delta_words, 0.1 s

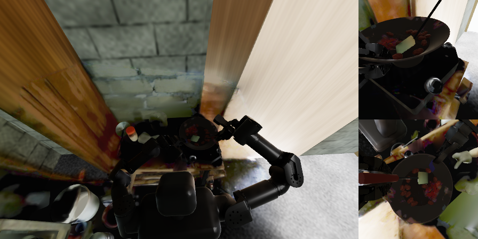R 234 841 507, -33 91 25, 54 -4 84, 17. L 9 984 557, 58 70 41, -58 71 -40, 6. Camera 1179, -2 78 62, 100 3 0

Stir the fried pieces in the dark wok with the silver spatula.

R left 9 down 1 away 12 tipaway 0 close 17 L tipaway 0 close 6
